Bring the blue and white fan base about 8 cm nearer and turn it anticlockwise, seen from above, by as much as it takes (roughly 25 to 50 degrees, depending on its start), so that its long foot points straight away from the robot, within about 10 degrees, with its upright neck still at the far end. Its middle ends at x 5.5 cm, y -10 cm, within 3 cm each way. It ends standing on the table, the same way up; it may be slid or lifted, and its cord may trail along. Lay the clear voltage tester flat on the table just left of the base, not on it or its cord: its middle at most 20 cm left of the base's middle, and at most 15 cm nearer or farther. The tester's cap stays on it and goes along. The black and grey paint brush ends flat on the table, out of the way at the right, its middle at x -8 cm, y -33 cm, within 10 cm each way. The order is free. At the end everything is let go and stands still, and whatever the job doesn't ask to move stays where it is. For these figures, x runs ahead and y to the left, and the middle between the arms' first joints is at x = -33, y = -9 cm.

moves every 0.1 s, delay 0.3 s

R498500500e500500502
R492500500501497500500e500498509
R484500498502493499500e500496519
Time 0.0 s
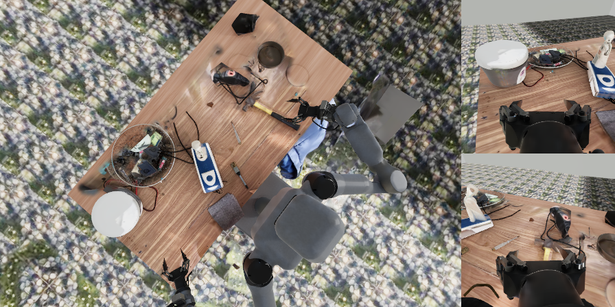C584 R566822335422559523528500596088e675792244 L431824161462559571587497549088e546786076

R477501497503490499500e499495527
R469501495504487499500e497493535
R463502493505484498500e495491543
R458502489505481498500e491489550
R455503485506479498500e487486554
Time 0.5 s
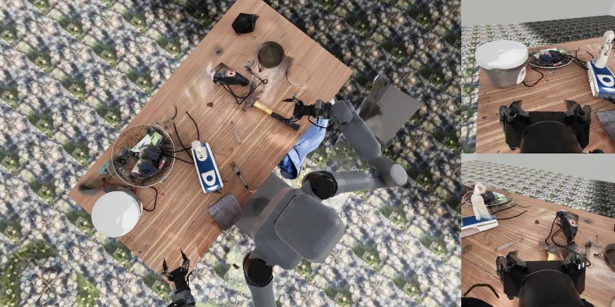C584 R560822334421559518519497598088e675791250 L431824161462559571587497549088e546786076

R452506481507477497500e481484557
R450509475506475496500e475482560
R451510469507474496500e468480561
R453513465507473496500e462478558
R456517460507471496500e455476557
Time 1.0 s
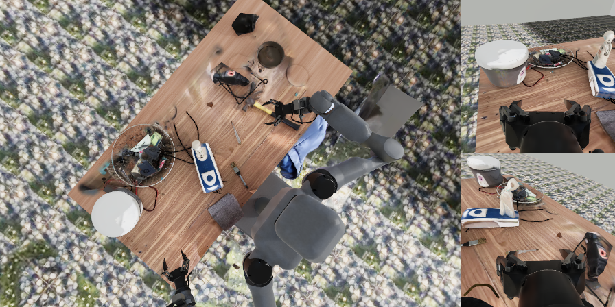C584 R535823326422562493479485597088e668783279 L431824161462559571587497549088e546786076

R461519458508470495500e448475554
R467522455508470494500e442474549
R471524452507469494500e436474544
R478526453507469494500e432473537
R485526457508469494500e431473529
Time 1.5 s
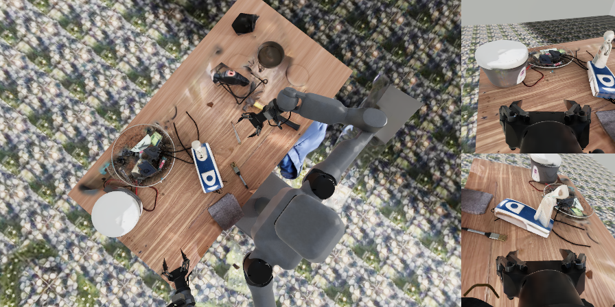C584 R512831305438570464432476569088e645771309 L431824161462559571587497549088e546786076

R491527458508470493500e430475521
R495527462508471493500e429476514
R499526466508472493500e431478507
R503525471508473493500e434480501
R506523475507475494500e439482496
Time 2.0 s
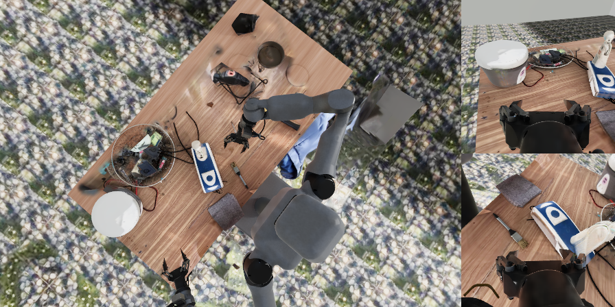C584 R503843283469580449405478523088e613759325 L431824161462559571587497549088e546786076

R508521480506477494500e444484492
R508519485506479494500e449487489
R507516489506482495500e456489488
R507513492505485496500e464491488
R506510495504488496500e471494489
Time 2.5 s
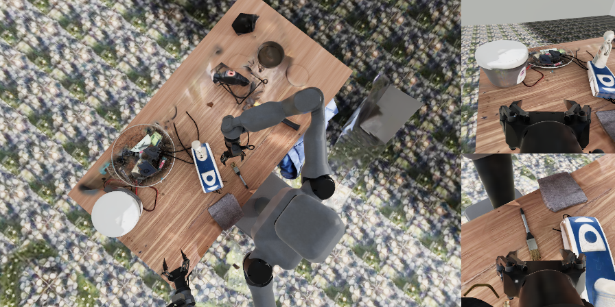C584 R506856267506589454405491470088e578748325 L431824161462559571587497549088e546786076

R504507497503491497500e479496492
R502504499502495498500e488498495
R502502500e495499498
hold
hold
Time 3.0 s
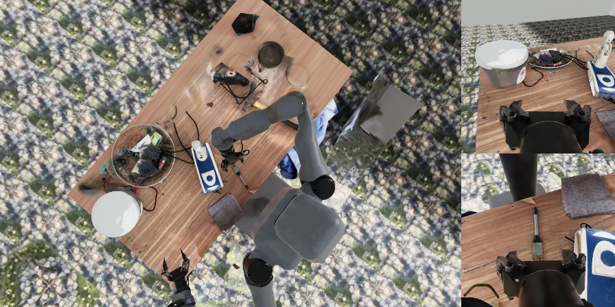C584 R508861263521591464414499449088e562745320 L431824161462559571587497549088e546786076

hold
hold
R502507498500500500460
R502512496500500500460
R503512496500500500467
R503511496500500500487
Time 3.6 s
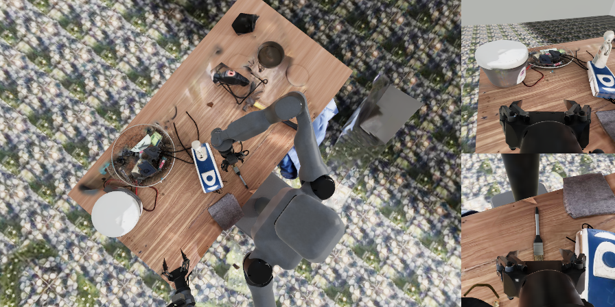C584 R509862263522591464415500448082e561745319 L431824161462559571587497549088e546786076

R503513495
R503513495
R503512495
R503512495
R503510495
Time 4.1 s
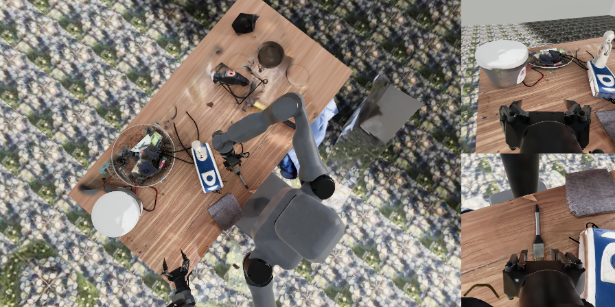C584 R510868261522591464415500448045e559748320 L431824161462559571587497549088e546786076

R502507497
R501505498
R501504498500499500460
R501503499500499500460
R501503499500500500468
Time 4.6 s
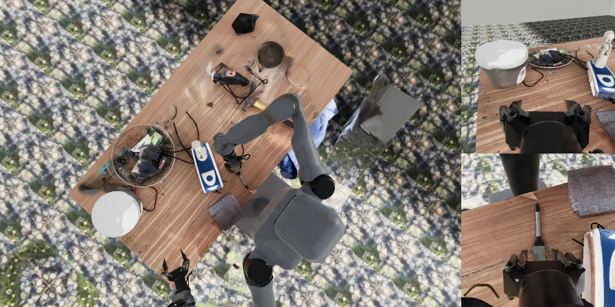C584 R511873260522591464415500448045e558750320 L431824161462559571587497549088e546786076

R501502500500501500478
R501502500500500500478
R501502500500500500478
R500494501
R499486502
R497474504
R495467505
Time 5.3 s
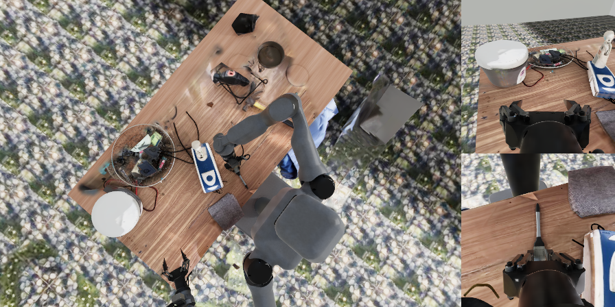C584 R511873259522591464415500447023e558750319 L431824161462559571587497549088e546786076

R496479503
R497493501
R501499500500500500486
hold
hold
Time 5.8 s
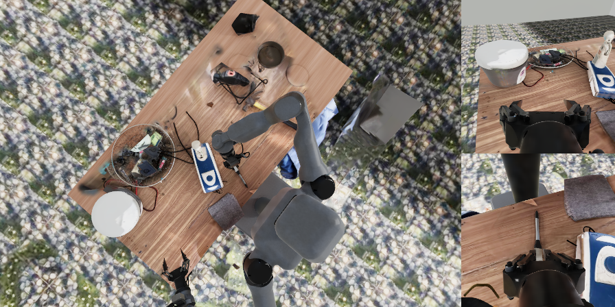C584 R510863261522591464415500447007e561745319 L431824161462559571587497549088e546786076

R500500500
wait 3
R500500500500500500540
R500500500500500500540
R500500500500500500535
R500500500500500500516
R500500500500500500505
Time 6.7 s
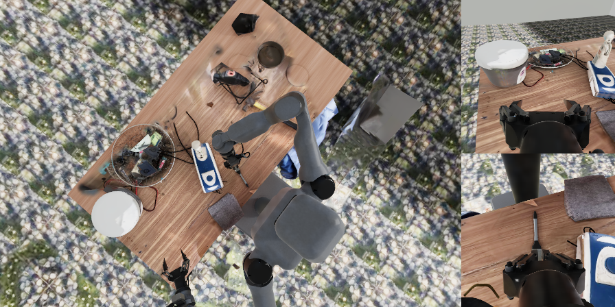C584 R510863261522591464415500447008e561745319 L431824161462559571587497549088e546786076

hold
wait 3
R500504500
R501508500
R501511500
R501508500
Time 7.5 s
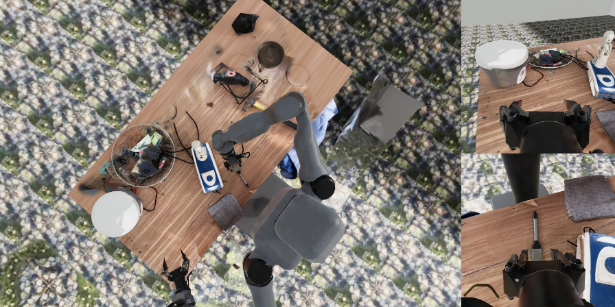C584 R510863261522591464415500447044e561745319 L431824161462559571587497549088e546786076

R501507499
R500508499
R501508499
R500507500
R500507500500499500500
